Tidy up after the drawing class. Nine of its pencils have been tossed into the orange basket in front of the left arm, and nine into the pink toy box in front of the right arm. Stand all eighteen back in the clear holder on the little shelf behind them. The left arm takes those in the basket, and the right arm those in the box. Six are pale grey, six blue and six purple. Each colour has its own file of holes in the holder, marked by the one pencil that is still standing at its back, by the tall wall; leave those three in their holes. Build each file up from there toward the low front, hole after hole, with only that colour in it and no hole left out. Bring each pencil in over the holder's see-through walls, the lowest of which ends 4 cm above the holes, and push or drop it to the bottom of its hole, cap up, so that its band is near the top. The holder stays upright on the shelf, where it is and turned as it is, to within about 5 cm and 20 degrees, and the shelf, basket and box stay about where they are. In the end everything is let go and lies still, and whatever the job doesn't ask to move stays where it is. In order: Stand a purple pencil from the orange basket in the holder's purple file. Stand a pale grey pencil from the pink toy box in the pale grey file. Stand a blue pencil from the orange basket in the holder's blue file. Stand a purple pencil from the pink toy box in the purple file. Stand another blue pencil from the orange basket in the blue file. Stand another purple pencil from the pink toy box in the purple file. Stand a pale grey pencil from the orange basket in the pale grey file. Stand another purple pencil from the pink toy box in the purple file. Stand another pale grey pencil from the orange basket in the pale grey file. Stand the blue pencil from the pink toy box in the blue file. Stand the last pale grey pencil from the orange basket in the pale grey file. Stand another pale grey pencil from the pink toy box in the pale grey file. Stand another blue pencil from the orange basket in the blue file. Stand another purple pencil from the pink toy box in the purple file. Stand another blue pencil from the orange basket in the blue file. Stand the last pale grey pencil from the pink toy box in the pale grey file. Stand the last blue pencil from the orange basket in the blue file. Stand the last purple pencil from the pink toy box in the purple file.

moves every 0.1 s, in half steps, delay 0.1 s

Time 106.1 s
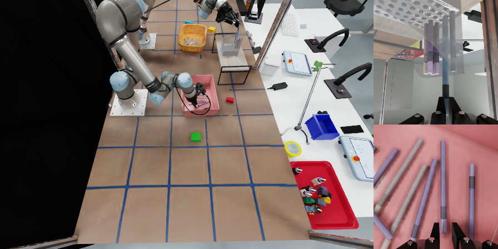C560 R518738424523597512546500411017 L594661541558534426579500561007

R502508504 L502510502
R500504504 L502506502
R500502502 L502504502
hold
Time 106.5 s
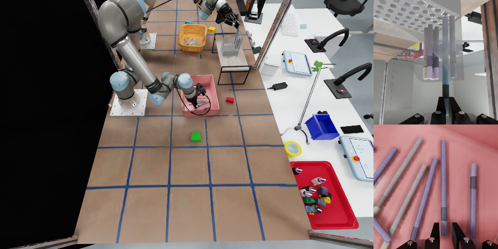C560 R519739424523597512546500411017 L594663541558534426579500561007

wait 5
R500502502 L500500498
R500504502 L498502498
R502506502 L498504498
R502506502 L498506498
R502508502 L498508498
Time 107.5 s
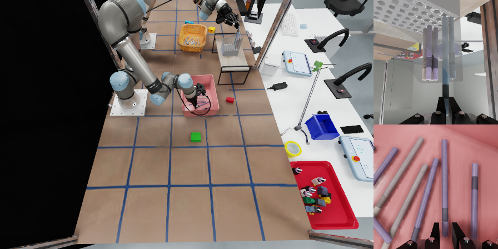C560 R519740424523597512546500411017 L594663541558534426579500561007

R502508500 L500510498
R502508500 L500512498
R502508500 L500512498
R502506500 L498510498
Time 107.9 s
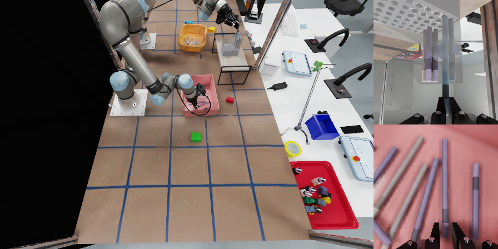C560 R519741424523597512546500411017 L595664541558534426579500561007

R502506500 L498510498
R502506500 L498510498
R502506500 L498510498
R502504500 L498508498
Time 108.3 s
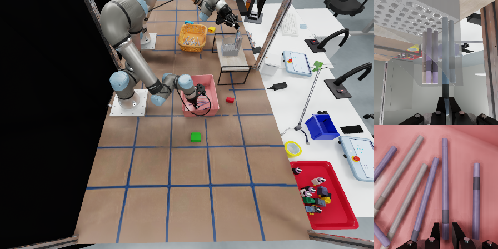C560 R519742424523597512546500411017 L594665541558534426579500561007

L498506498
L498504498
L498504498
hold
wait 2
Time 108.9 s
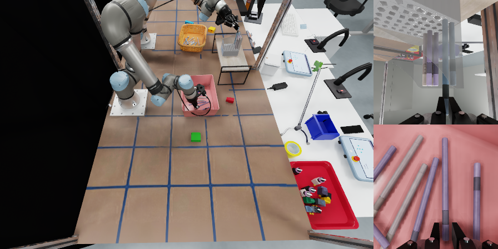C560 R519742424523597512546500411017 L594665541558534426579500561007

hold
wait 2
R500500500500500500483 L502500502500500500514
R500500500500500500483 L502498502500500500510
R500500500500500500483 L502500502500500500510
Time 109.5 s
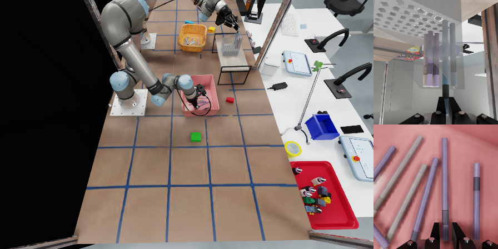C560 R519742424523597512546500411017 L594666541557534426579500561007

L502498500500500500510
R500494500500500500490 L498496504
R500488500500500500493 L496494506
R500458500500500500493 L484486520
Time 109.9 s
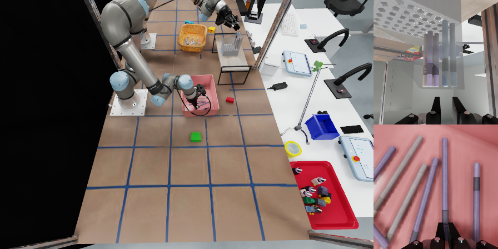C560 R519742424523597512546500411007 L594666541557534426579500561017

R500426500500500500493 L472476532
R506376510500502500493 L447470553
R512336518502504500493 L423468571502500500500
R527304540510518500493 L399478583512500502500
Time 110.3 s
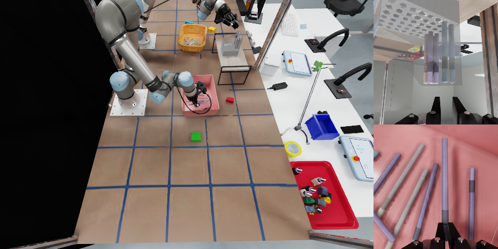C560 R519734425523597512546500411007 L591664545557534426579500561017

R539286557520530500493 L381490590520500506500
R551286579536552502493 L371506590536502512500
R559290593552570503493 L365520586548502517500
R565304605566588509493 L365534582560504523500
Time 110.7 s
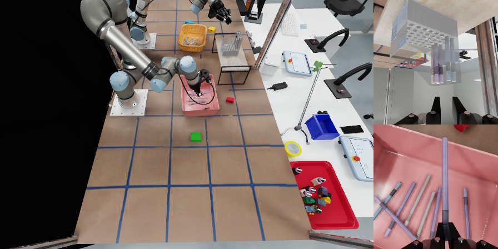C560 R524710431524596517535507407007 L579662555556541429579497561017

R572318613576598513493 L365542578568504527500
R576330619584604521493 L367550574574506531500
R580340623590606527493 L367556572578508533500
R584350629594604535493 L367560568578512535500
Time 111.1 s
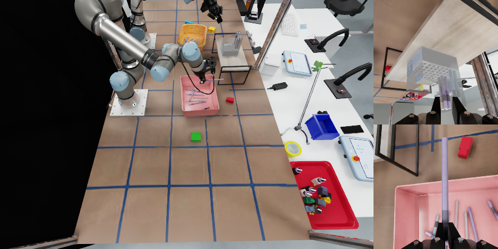C560 R533688444530589534496537407007 L564667564550565443580490559017

R586356631599600541493 L369564566579514537500
R590366637601596549493 L371568566579514537500
R592370639603592555493 L375568564577516539500
R594376643603586561493 L379572564577516541500
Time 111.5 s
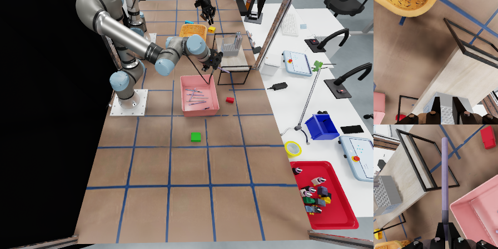C560 R543671459537576553454565439007 L548675572536587466585484550017

R596382645605580565493 L381574562575516543500
R598388649605572571493 L385578562573518545500
R600394651607566575493 L387580560573518545500
R604400657605558581493 L391590558569518547500
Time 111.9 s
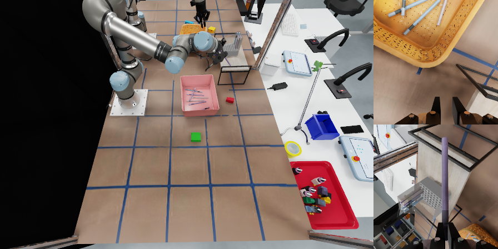C560 R555657476541559569424564490007 L534684580518598493591486540017

R606406663607552583493 L393594557567516547500
R614410676599544581493 L399604555557514541500
R625414690595538579493 L403612555549512537500
R633424706579528567493 L411622551536510528500
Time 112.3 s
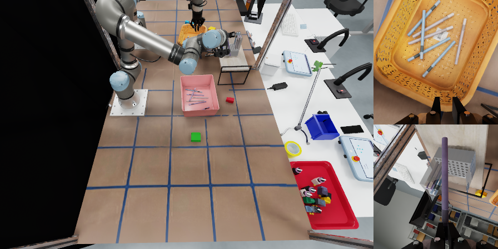C560 R567646493543542580411536528007 L521696587499598520595494531017

R639432718565520555493 L421630547524506520500
R631448710549514541493 L441620539516504512500
R619462692534508528493 L456610531508502506500
R586478645520504516493 L470582520
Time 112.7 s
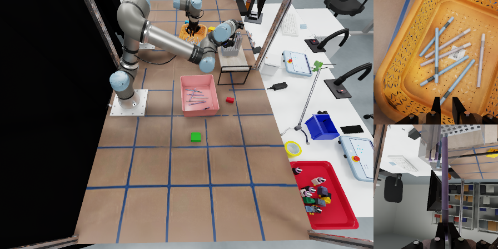C560 R582639514543530585410507543007 L512711592491594532596500528017

R557490599510502508493 L482558514
R533496558506500504493 L490534510
R518498532 L494520506
R510500516 L496510504
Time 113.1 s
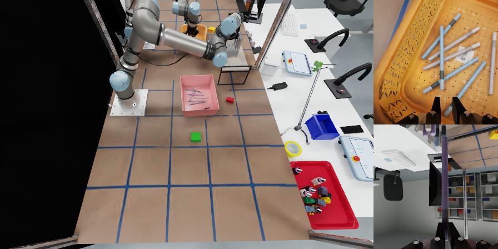C560 R590637529542526587410500544007 L509719594490594533596500527017

R504500508 L498506502
R502500504
hold
hold
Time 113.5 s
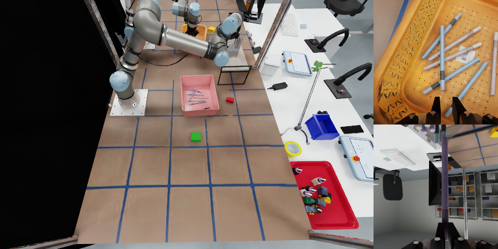C560 R591637530542526587410499544007 L509720594490594533596500527017

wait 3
R500504500 L500500502
R500508500 L500502502
R500524500 L498514506
R502542500 L498524508
R502572500 L496544514
R504596500 L494558520
R506614500 L492570524
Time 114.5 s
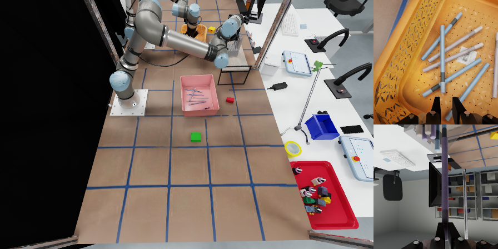C560 R591641530542526587410499544007 L509723596490594533596500527017

R508626500 L492576526
R506616500 L492570524
R506604500 L492562522
R502578500 L494546516
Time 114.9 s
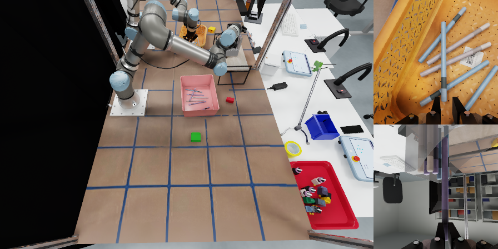C560 R592655530542526587410499544007 L508731599490594533596500527017

R502556500 L496532512
R500534498 L498520508
R500520498 L500512504
R500512498 L500506502
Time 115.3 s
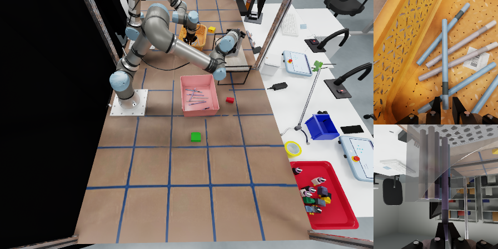C560 R592662530542526587410499544007 L507736600490594533596500527017

R500506498
R500504498
hold
hold
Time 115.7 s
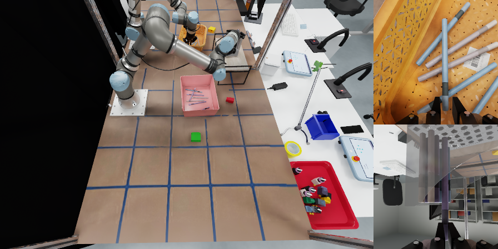C560 R592663530542526587410499544007 L507736600490594533596500527017

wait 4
R498502500 L500502500
hold
hold
R498504500 L500504502
R500504500 L500506502
R500506500 L498506502
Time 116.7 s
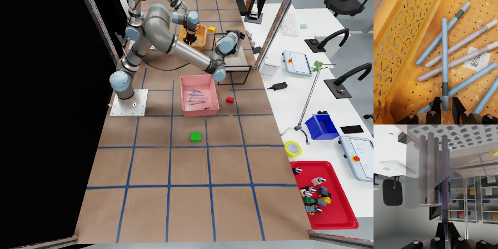C560 R592664530542526587410499544007 L507737600490594533596500527017

R500506500 L498506502
R500508500 L498506502
R500508500 L500508502
R500508500 L500506502
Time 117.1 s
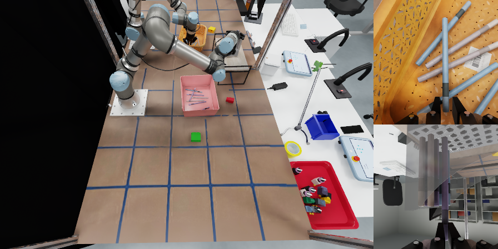C560 R592664530542526587410499544007 L507737601490594533596500527017

R500508500 L500506502
R500508500 L500506504
R500508500 L500506504
R500506500 L500504502
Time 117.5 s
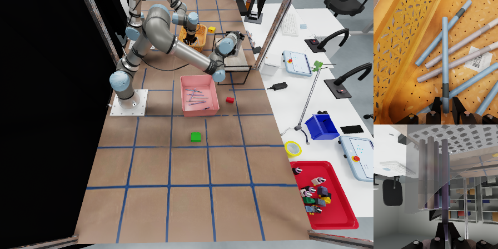C560 R592665530542526587410499544007 L507738601490594533596500527017

hold
hold
hold
hold
R500500500500500500514 L500500500500500500483
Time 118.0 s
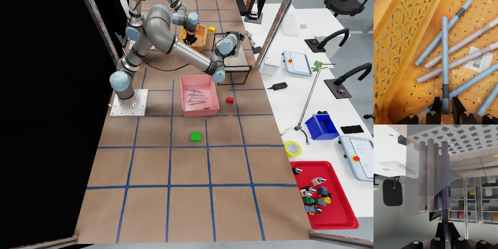C560 R592666530542526587410499544007 L507739601490594533596500527017

R500500500500500500511 L500500500500500500483
R500498500500500500511 L500500500500500500483
R500498500500500500511
R498496496500500500508 L500496500500500500493
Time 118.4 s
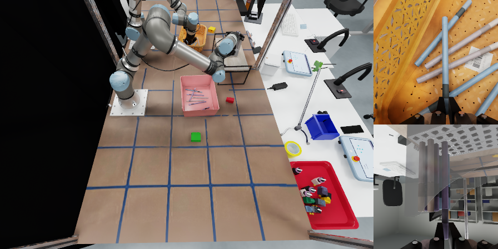C560 R592666530542526587410499544014 L507739601490594533596500527007

R496494492 L500490500500500500493
R484482468 L500464500500500500493
R469470444 L500436500
R441462405494500496500 L506392496
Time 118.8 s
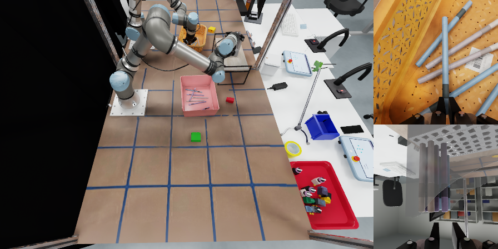C560 R592666528542526587410499544018 L507737601490594533596501527007

R414460371490498492500 L512356492
R390470346474494478500 L528326482492498494493
R372482332458490467500 L540306471486498488493
R362500332435480451500 L555302457472494476493
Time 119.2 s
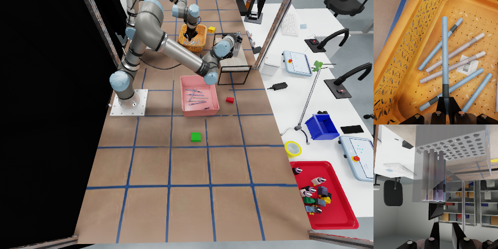C560 R583662514542529586410505543018 L508722600490594532596500527007

R358512336419472439500 L567302449460490467493
R358528344405462431500 L579308439447488457493
R358536348395452427500 L587314433437484451493
R356546348387442428500 L597322427429484449493
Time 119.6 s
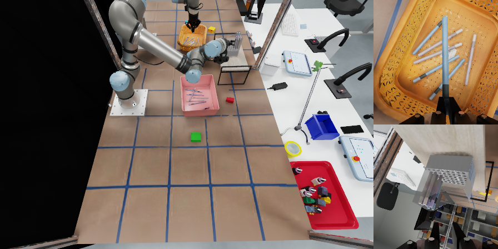C560 R568662495543543579411535529018 L516699595501598517595493532007

R352554348383434428500 L603326423423482447493
R350562348379424432500 L611332418419484449493
R348570348379416436500 L615336414417484449493
R348576350379408444500 L621342410415484451493
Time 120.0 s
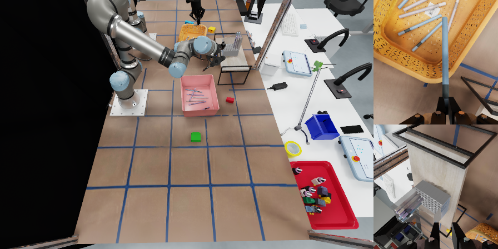C560 R553668479542563565423563489018 L528680585522597487590485542007

R352582352381404452500 L625346408413486453493
R356588356385398460500 L631352404411486455493
R360592362390396468500 L633360402411488459493
R366600368396396477500 L637368400411492461493
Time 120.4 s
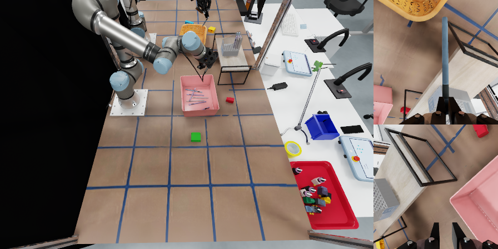C560 R536677461537582544453557433018 L543662574542580457583485554007

R370606374400394485500 L641376398411494463493
R374622378410402493500 L647386392422496469493
R376634380420408499500 L650396388430498473493
R386654390438428503500 L652414384448500481493
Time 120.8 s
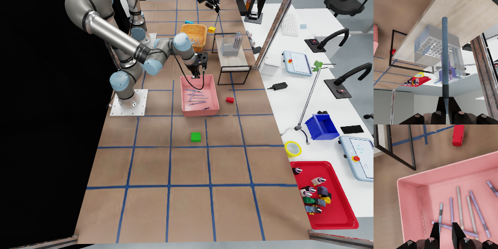C560 R520691446530593521492524403018 L561647562555553435579493561007

R397670401454444503500 L652430380462502487493
R421662425470464502500 L637452392476502492493
R441652447482478502500 L623468404486502496493
R464616468492490502500 L589482429492502498493
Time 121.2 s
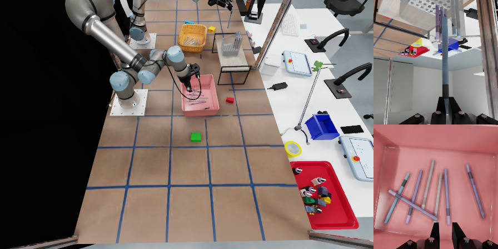C560 R508710434526596507518503402018 L580638549558537427579499562007

R478582482496496500500 L563490449
R488550490 L538496467
R494528494 L520498480
R496514498 L510498488
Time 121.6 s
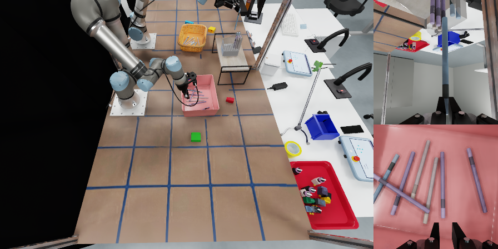C560 R505721431525597506521500402018 L589636542558534426579500561007

R498506498 L504498492
L502498496
hold
hold
